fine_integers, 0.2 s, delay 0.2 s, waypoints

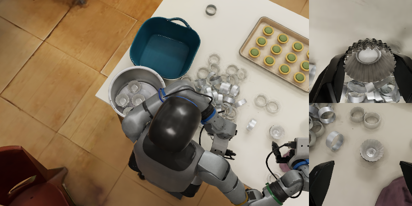R 220 -343 119, 67 41 -62, 47 -88 -7, 82. L 149 -122 76, 10 3 -99, -21 98 1, 52. Camera -187 -41 1183, 29 15 -94, 47 -88 0
21971,-34292,11853,-25362,-5941,-12009,8180,14939,-12234,7605,-3176,30192,343,5167

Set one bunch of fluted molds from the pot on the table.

21973,-34292,11857,-25364,-5944,-12011,8180,14399,-12456,6686,-4465,30013,428,1184
